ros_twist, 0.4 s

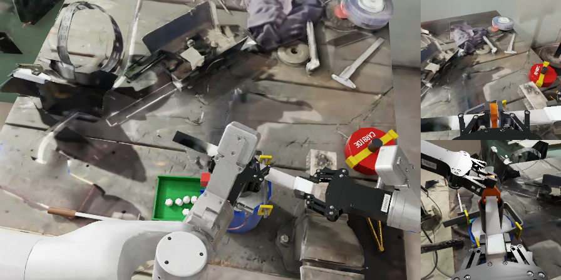R 426 -40 258, 23 92 -33, 97 -25 0, 27. L 452 70 296, 87 -26 -42, -28 -96 0, 10. Camera 169 87 879, 46 7 -89, 16 -99 0

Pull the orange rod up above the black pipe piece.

right_twist: {linear: {x: 0.019, y: 0.068, z: 0.001}, angular: {x: 0.00, y: 0.00, z: 0.00}}
right_gripper: {position: 0.000}
left_twist: {linear: {x: 0.002, y: -0.002, z: 0.005}, angular: {x: 0.00, y: 0.00, z: 0.00}}
left_gripper: {position: 0.000}
